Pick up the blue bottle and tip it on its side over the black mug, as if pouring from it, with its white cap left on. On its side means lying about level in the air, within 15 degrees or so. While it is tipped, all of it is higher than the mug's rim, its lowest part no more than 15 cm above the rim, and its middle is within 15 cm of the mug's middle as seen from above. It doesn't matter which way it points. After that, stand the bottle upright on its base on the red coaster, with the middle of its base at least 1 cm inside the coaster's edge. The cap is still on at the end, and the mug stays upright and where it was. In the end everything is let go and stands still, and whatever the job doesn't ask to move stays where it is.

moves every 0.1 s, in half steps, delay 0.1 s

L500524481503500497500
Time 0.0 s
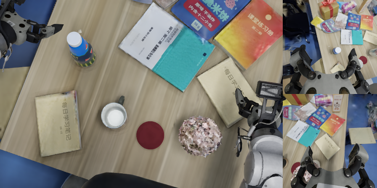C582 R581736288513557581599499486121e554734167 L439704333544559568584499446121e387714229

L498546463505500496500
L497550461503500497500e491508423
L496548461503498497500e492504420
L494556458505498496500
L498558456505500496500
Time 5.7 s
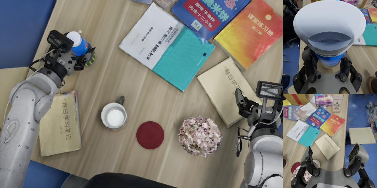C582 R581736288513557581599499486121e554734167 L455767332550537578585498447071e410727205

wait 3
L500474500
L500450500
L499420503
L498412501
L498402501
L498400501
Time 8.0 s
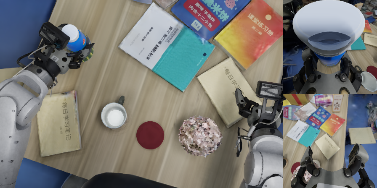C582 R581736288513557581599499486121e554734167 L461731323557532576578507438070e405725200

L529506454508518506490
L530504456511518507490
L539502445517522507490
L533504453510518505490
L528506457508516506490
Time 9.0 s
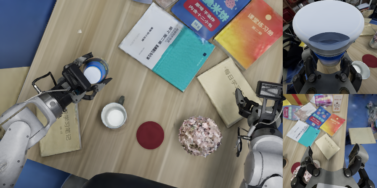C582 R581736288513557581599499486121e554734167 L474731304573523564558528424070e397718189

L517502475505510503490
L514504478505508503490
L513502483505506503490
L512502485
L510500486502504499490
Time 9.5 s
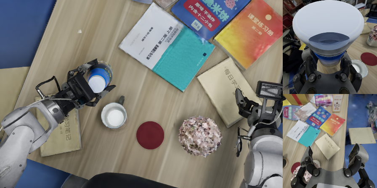C582 R581736288513557581599499486121e554734167 L477731299576522561554532422070e395717188

L510500486504506501490
L509502489503506501490
L508504491
L504502492526510521490
L503502495552516542490
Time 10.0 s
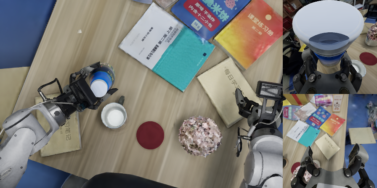C582 R581736288513557581599499486121e554734167 L479731298577521560548542423070e392715189

L504502494561518549490
L506504494561520549490
L506504492561520549490
L504504494561520549490
L504504494559518550490
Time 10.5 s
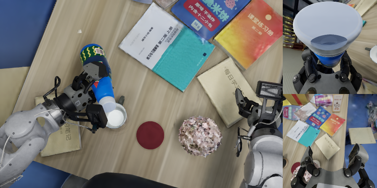C582 R581736288513557581599499486121e554734167 L479731297577521560507591458070e381709197

L503504497561518549490
L505500496549516539490
L503502497533512529490
L502502499515506514490
L502500499505502503490
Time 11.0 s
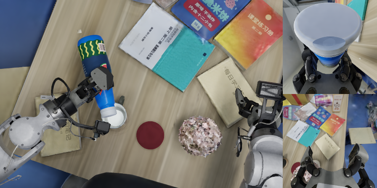C582 R581736288513557581599499486121e554734167 L479731297577523560476597494070e374703203

hold
Le494494508
Le494494508
hold
hold
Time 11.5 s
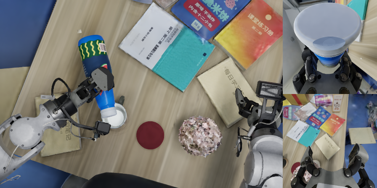C582 R581736288513557581599499486121e554734167 L479731297577522560476597495070e374703204

hold
L500500500489496491490
L500500500475492481490
L498500501458488470490
L500498500448486458490
L498496501445484455490
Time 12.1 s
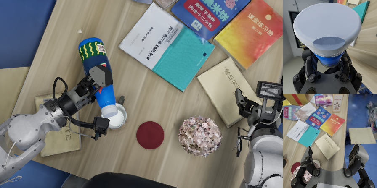C582 R581736288513557581599499486121e554734167 L480731296577522559498594467070e377706201

L496500501445484455490
L497500503445484455490e524518477
L497500503443484456490e526518477
L498502501444484458490
L499498503446484457490
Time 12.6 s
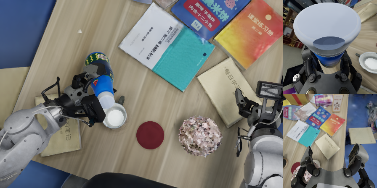C582 R581736288513557581599499486121e554734167 L479731297578521559538559428070e384711194

L518498479459492472490
L539498459473498488490
L555496444477504493490
L559494442477504493490
L557494443478504492490
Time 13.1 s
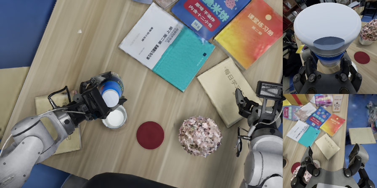C582 R581736288513557581599499486121e554734167 L488732288579527555547531417070e391714189

L558492440478504491490e518506485
L539496459484502495490
L539494459484502495490
L547496453482502496490
L559492442478502492490
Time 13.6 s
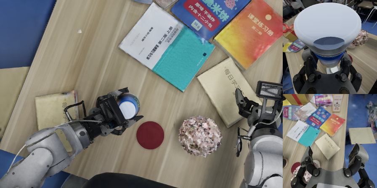C582 R581736288513557581599499486121e554734167 L499732277581533549547514413070e396716185

L540492461485502494490
L537506465486502496490
L543524458484500497490
L552530447482502496490
L532520464487502498490
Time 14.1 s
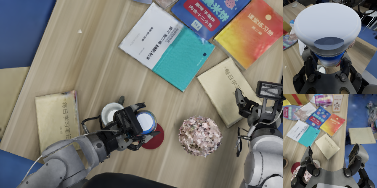C582 R581736288513557581599499486121e554734167 L510735266582536544547500412070e402717182

L515538482
L508560491
L506580487
L503554491
L502554493
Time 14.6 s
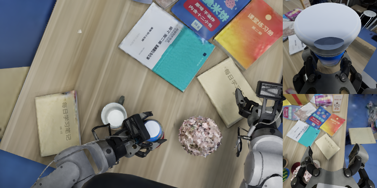C582 R581736288513557581599499486121e554734167 L513747264582537543547498412070e404718181

L501554497
L499562496e492504515
L499548498e492504515
L501530496
L501524497
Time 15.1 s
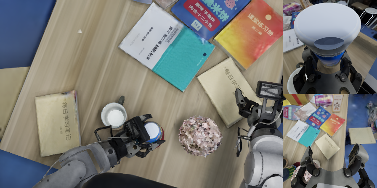C582 R581736288513557581599499486121e554734167 L513758264582537543547498412070e403719183

L501522497
L499522498
L501518497
L502514499
L501512497
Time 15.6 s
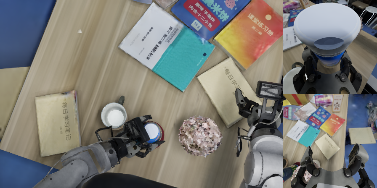C582 R581736288513557581599499486121e554734167 L513763264582537543547498412070e403719184

L502512499
L501512497
L502510499
L501506497
hold
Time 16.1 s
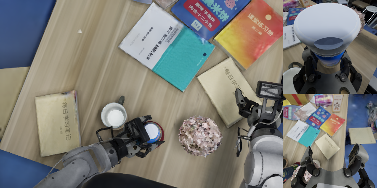C582 R581736288513557581599499486121e554734167 L513766264582537543547498412070e404720185

hold
hold
L501500497500500500540
L500500500500500500540
L500500500500500500540
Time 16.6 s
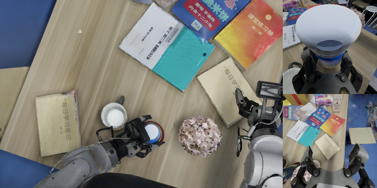C582 R581736288513557581599499486121e554734167 L513765264582537543547498412094e404720185

L500500500500500500526
L500500500500500500512
L500500500500500500505
hold
hold
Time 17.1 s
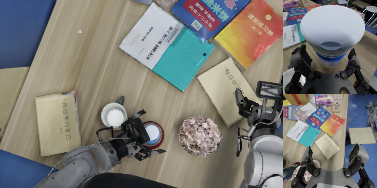C582 R581736288513557581599499486121e554734167 L513765264582537543547498412120e402718184

hold
L482476489
L464450480
L446440472
L441440469
L438446466
L437448464
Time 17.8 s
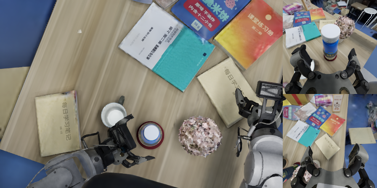C582 R581736288513557581599499486121e554734167 L501751257582537543547498412120e393710178

L461472477
L485492492
hold
hold
hold
